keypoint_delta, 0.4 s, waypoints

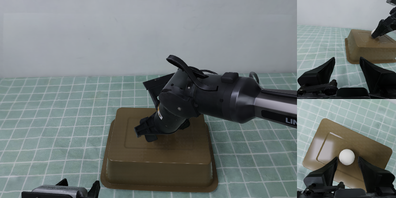R 23 434 304, -12 94 32, 92 -2 39, 55. L -155 451 171, 17 44 88, 98 -13 -12, 69. Camera 547, -1 73 68, 100 2 0

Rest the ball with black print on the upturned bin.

R529414472493499502501500506 L501501500503497499495499500
